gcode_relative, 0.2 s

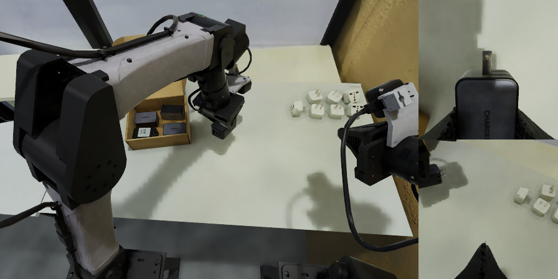R 244 -206 218, 68 37 -63, 48 -88 1, 0. L 340 8 92, -3 -16 -99, -52 -84 15, 40. Camera 38 -1 567, 47 8 -88, 7 -100 -5

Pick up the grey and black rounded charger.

T1 G91 G1 X9.1 Y33.7 Z-10.5 A2.9 B-1.7 C12.6 S0.0
T2 G91 G1 X-7.9 Y8.8 Z2.1 A-4.1 B-1.3 C-12.5 S27.4
